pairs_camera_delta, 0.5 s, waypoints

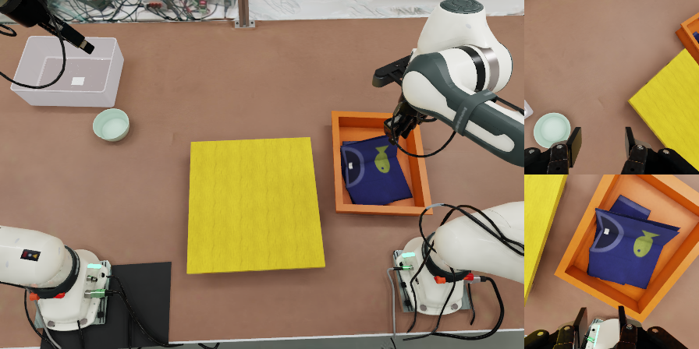R 349 -96 906, 1 54 84, 86 -43 26, 37. L -418 -301 825, 39 26 88, 75 46 -47, 50. Camera 1099, 1 -39 -92

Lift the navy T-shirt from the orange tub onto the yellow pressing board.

R: position x=-33 y=+80 z=+100 rotation rx=-1.8 ry=-0.8 rz=+5.9 grip=-1 | L: position x=+0 y=+0 z=+0 grip=+1
